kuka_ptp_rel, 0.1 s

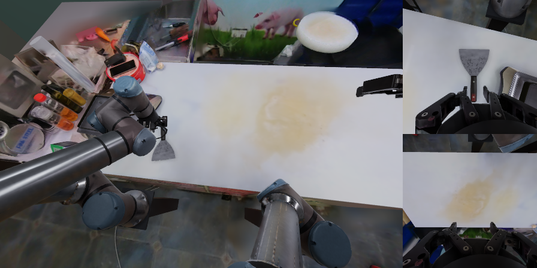R joints 46 -126 111 -95 -70 -41, 379 -408 414, 48 1 -88, -1 100 1, 88. L joints 59 -99 135 -125 -90 -43, 369 287 93, 0 0 -100, -23 97 0, 45. Camera 78 -10 752, 39 11 -91, 12 -99 -7

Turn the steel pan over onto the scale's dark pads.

L: PTP_REL {A1 2.00, A2 -1.29, A3 -0.67, A4 1.78, A5 0.08, A6 -4.74}
L: GRIP(44.3)
